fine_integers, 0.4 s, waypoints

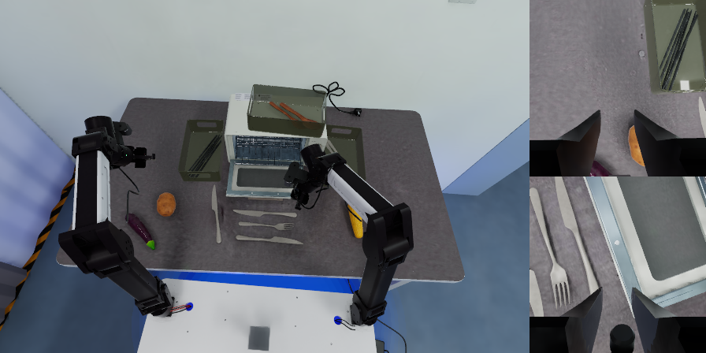R 360 -98 91, 9 34 -94, 94 -34 -4, 29. L 398 418 205, 47 -1 -88, 0 -100 0, 35. Camera -90 8 939, 52 0 -85, 4 -100 2
35979,-9771,9090,-23650,-16435,-3987,2930,39758,41830,20477,30417,-44,7649,3451

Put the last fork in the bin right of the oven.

27806,-316,6198,-20776,-20001,-3456,2946,39746,41841,20479,30417,-63,7649,3546
